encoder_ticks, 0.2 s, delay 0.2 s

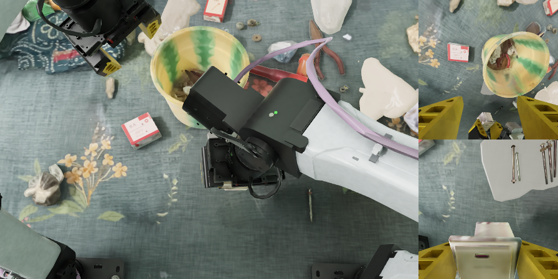R joints 54 84 64 -60 -3 47, 162 -25 127, 7 18 -98, 13 -98 -17, 54. L joints -19 98 106 -86 8 -62, 314 129 245, 14 -19 -97, 66 -71 24, 58. Camera -6 -7 690, 37 4 -93, 3 -100 -3
2664,3004,2778,1370,2017,2581,54,1836,3164,3250,1068,2135,1340,58

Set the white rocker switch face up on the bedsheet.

2721,3067,2709,1375,2039,2609,38,1827,3126,3230,1072,2050,1370,59
